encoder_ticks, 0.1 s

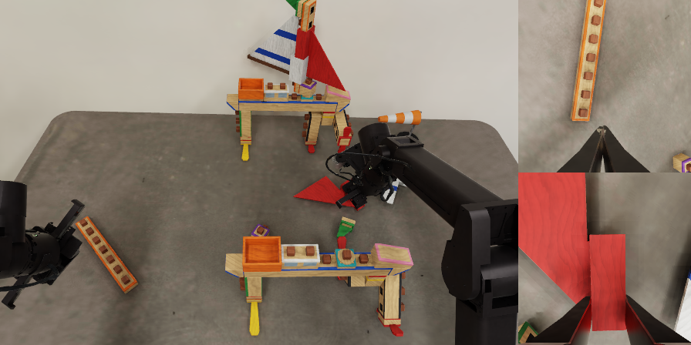R joints 9 128 106 -48 2 -25, 508 -234 40, 30 1 -95, 52 -84 16, 24. L joints 8 64 60 -56 6 -51, 273 321 182, 48 -2 -88, 74 -53 42, 0. Camera 6 11 716, 65 0 -76, 2 -100 1
2151,3509,3259,1503,2073,1765,24,2141,2774,2733,1410,2113,1463,0

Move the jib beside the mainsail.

2152,3510,3259,1498,2071,1761,0,2141,2774,2733,1410,2113,1463,0
